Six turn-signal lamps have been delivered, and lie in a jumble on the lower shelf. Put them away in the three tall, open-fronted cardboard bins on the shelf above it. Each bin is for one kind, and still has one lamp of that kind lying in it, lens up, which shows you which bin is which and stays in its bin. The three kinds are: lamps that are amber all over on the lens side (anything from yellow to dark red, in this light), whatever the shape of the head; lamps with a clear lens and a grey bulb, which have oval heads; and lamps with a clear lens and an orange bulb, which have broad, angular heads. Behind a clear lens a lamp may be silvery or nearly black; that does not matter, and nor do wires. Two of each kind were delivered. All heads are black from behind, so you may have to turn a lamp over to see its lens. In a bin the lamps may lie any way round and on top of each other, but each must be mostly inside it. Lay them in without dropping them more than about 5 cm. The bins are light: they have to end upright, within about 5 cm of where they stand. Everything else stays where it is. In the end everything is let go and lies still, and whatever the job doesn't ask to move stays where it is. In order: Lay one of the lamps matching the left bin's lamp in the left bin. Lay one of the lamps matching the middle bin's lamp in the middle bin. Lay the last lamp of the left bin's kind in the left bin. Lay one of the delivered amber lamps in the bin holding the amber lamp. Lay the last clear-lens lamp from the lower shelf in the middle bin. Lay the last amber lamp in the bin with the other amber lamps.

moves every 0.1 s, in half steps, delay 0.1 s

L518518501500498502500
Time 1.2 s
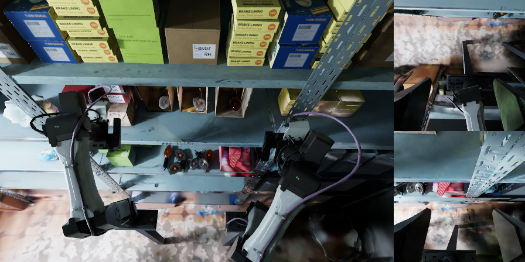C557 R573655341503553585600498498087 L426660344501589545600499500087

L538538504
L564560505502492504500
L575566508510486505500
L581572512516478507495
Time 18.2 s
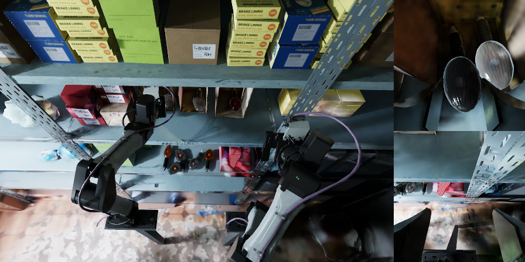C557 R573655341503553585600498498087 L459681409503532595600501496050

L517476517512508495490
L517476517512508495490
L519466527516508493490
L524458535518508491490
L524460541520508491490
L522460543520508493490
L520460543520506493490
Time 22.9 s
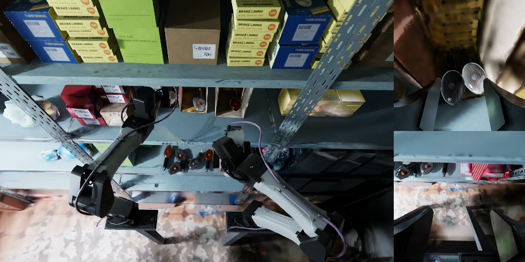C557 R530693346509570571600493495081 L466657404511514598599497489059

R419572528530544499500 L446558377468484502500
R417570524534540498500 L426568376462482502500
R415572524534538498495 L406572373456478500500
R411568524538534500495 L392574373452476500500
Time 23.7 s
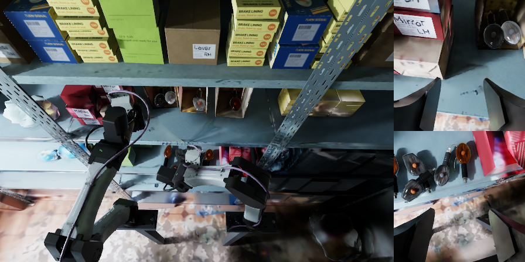C557 R499723349530556577595490470076 L437660375491536593599496512059

R420572534536516498500 L398542385448478493500
R424574538534514494500 L402540385446480493500
R438576541530512491500 L414542388447482491500
R450578543525510485500 L429544397449486489500
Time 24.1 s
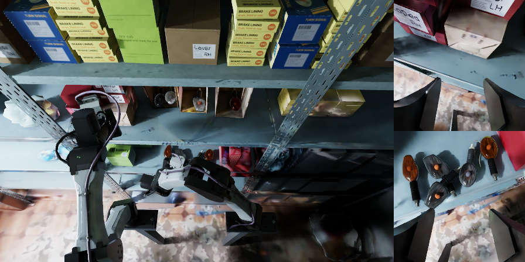C557 R480741355535547581592500461076 L413658359472551581594497535059

R466570540523508481500 L452546414453492488500
R478562541521506479500 L466548428457496486500
R500546534517504477500 L495542446467504488500
R509534530515502477500 L512534459475508489500
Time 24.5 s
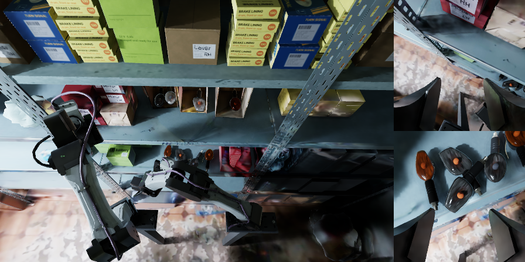C557 R471752359537543582591504458076 L403660352468562571591499542059

R523514521511500475500 L525532471482510491500
R531502514509500476500 L523524475486506493500
R537494510509500476500 L519524475488502493500
R536494508507500476500 L517522477488502493500
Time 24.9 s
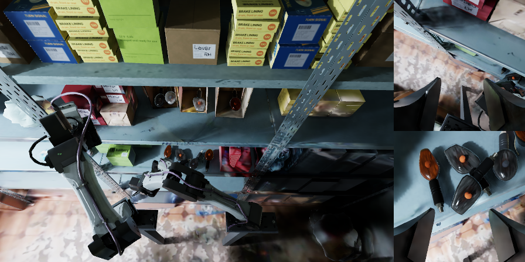C557 R469755361537541583590505457076 L404661351470564571592499539059

R534496508507498476500 L517522477488502493500
R536498506507498476500 L517522477488502493500
R536498506507498476500 L517522477490502493500
R536498506505498476500 L517522477490502493500
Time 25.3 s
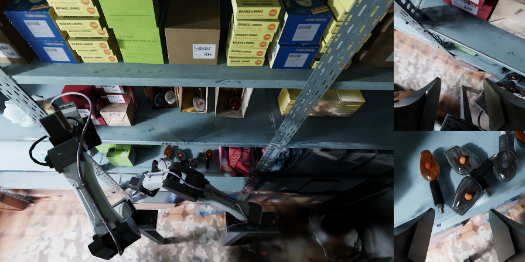C557 R469754361537541583590505457076 L405662351471565570592499539059

R536498506505498476500 L515520479490502493500
R536500506505498476500 L513518481492500494500
R536500506505500476500 L513518481492500494500
R536500506505500476500 L511516481492500494500
